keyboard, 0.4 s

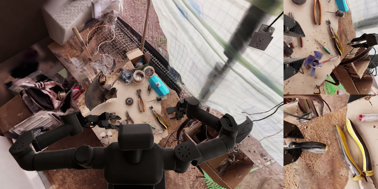R 305 1318 385, -1 99 -15, -28 14 95, 19. L -141 1165 296, 76 64 10, 12 1 -99, 47. Camera 1354, 1 91 40, 100 -1 0

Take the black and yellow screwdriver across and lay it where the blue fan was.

R> a64 r44 s13 k5 e1 l1 x19 L> x1
